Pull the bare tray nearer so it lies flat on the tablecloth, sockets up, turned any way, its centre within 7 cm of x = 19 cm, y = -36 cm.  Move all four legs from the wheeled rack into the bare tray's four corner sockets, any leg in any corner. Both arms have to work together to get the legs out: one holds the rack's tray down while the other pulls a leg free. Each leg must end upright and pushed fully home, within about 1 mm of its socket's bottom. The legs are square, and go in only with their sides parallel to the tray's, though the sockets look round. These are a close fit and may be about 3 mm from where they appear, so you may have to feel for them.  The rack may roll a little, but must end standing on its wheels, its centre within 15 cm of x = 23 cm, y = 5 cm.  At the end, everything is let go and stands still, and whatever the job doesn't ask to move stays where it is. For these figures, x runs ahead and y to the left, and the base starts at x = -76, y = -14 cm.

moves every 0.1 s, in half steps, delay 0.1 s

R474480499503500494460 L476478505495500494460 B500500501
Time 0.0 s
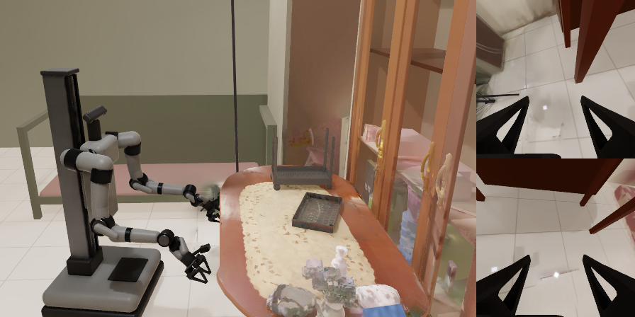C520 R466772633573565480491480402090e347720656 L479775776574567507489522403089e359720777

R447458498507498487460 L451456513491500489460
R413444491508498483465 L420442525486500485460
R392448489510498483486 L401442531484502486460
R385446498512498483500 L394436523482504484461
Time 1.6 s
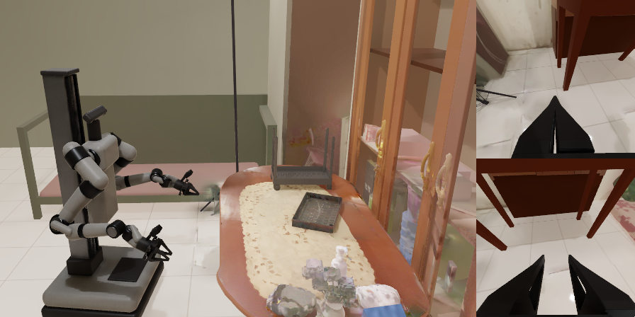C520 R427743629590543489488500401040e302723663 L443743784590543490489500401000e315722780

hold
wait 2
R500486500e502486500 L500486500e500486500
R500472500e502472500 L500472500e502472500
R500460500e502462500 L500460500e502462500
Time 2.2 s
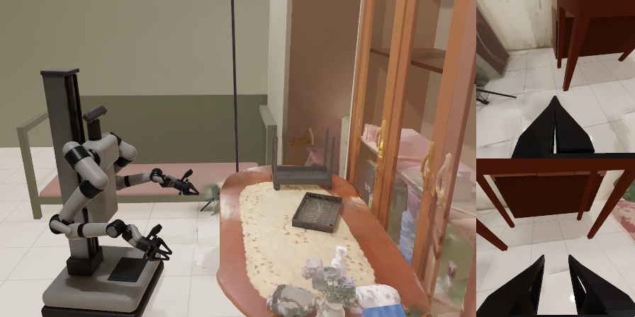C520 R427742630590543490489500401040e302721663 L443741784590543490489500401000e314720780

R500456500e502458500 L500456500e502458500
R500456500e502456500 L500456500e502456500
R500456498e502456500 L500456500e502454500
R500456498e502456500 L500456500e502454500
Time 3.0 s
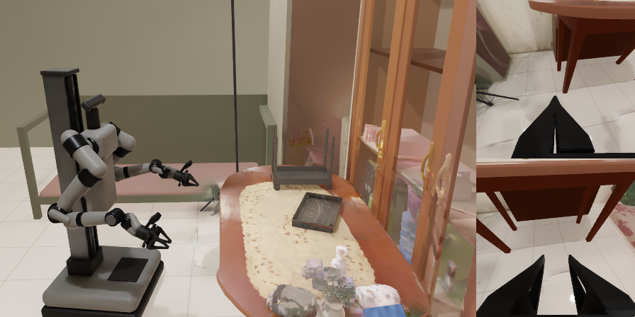C520 R427729630590542490489500401040e302708663 L443728784590542490489500401000e314708780

R500456498e502456500 L500456500e502456502
R500456498e502454498 L500456500e502456500
R500456498e502454498 L500456500e502454500
R500456498e502454498 L500456500e502454502
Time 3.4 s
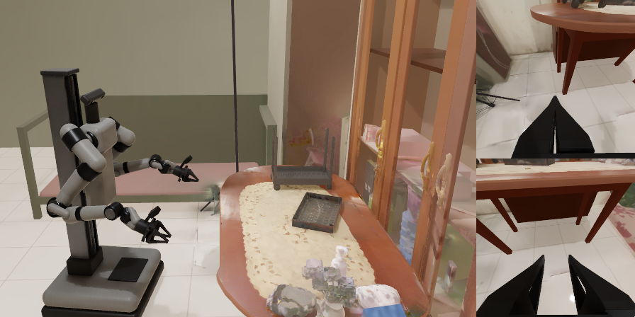C520 R427721630590542490489500401040e302701663 L443720784590542490489500401000e314700780

R500456498e502456498 L500456500e502456502
R500458498e502456500 L500456500e502456502
R500458498e502456500 L500456500e502456500
R500456498e502456498 L500456500e502456500
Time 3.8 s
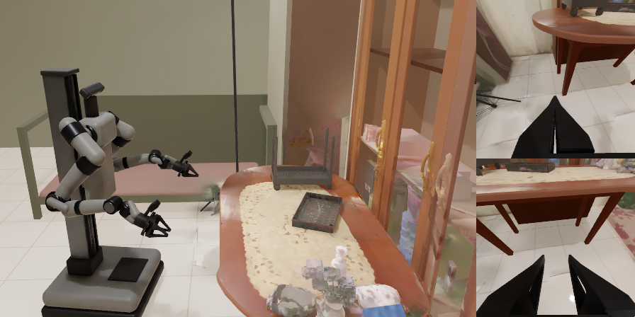C520 R427715630590542490489500401040e302694663 L443714784590542490489500401000e314694780

R500456498e502456498 L500456500e502456502
R500456498e502456498 L500456500e502456502
R500456498e502456500 L500456500e502454502
R500456496e502454500 L500456500e502454500
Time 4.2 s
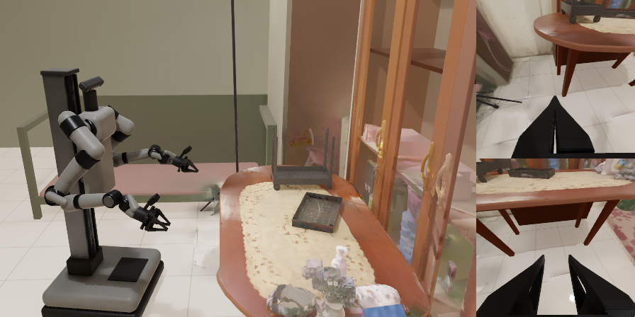C520 R427708630590542490489500401040e302687663 L443707784590542490489500401000e314687780

R500456498e502454498 L500456500e502454500
R500456498e502456498 L500456500e502456502
R500458498e502456500 L500456500e502456502
R500458496e502456500 L500458500e502456502
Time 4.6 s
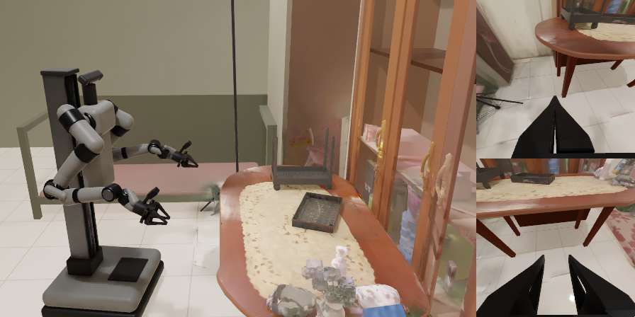C520 R427700630590542490489500401040e302680663 L443700784590542490489500401000e314680780

R500458498e502456500 L500456500e502456500
R500458498e502456498 L500456500e502456500
R500456498e502456498 L500456500e502456502
R500458498e502456500 L500456500e502456502
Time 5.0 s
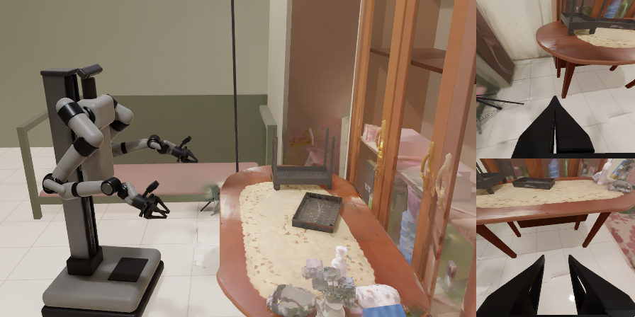C520 R427693630590542490489500401041e302673663 L443692784590542490489500401000e314672780

R500456498e502456500 L500456500e502456502
R500456498e502454498 L500456500e502454500
R500466498e502464498 L500466500e502466500
R500482498e502480500 L500480500e502480502
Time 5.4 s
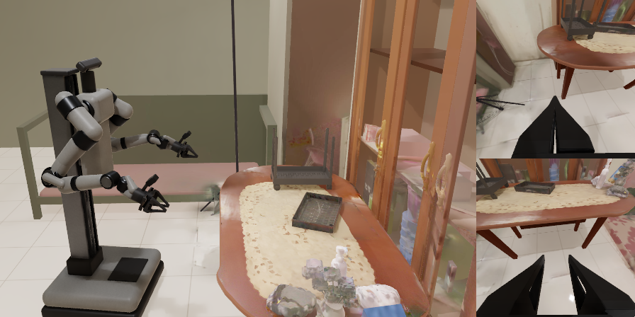C520 R427687630590542490489500401041e302667663 L443686784590542490489500401000e314666780

R500494496e502490500 L500492502e502490500
R500498496e502494500 Le502494500
Re502494500 Le502494500
Re502494500 Le500494500
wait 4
B504503500
B508506500
B512509500
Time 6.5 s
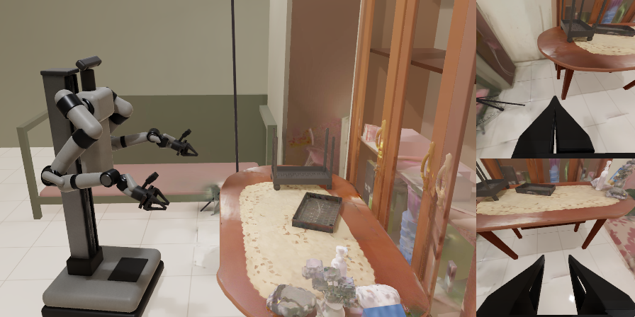C520 R427685630590542490489500401041e303665663 L443685784590542490489500401000e315665780

B515511500
B516512500
B516512501
B516512501
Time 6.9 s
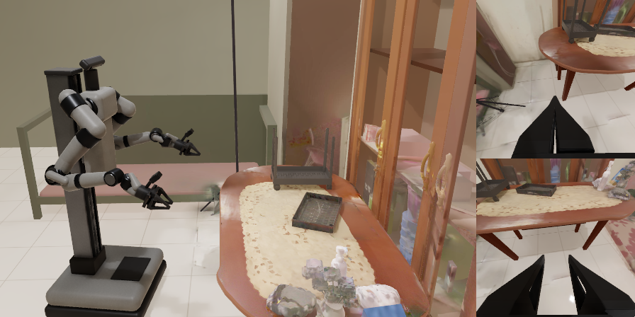C520 R431685632590542490489500401041e306665665 L447685786590542490489500401000e318665782

B516512500
B516512500
B516511500
B516511500
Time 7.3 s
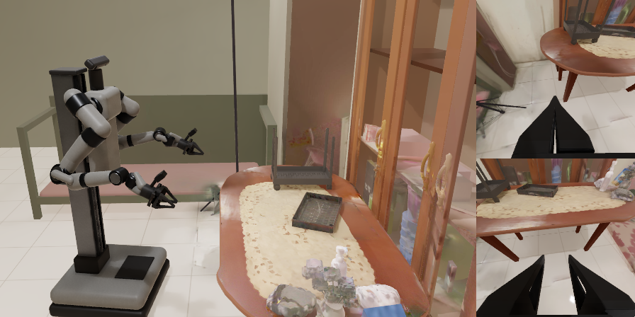C520 R435685635590542490489500401041e310665668 L451685789590542490489500401000e323665784

B516511500
B516512500
B516512500
B516512500
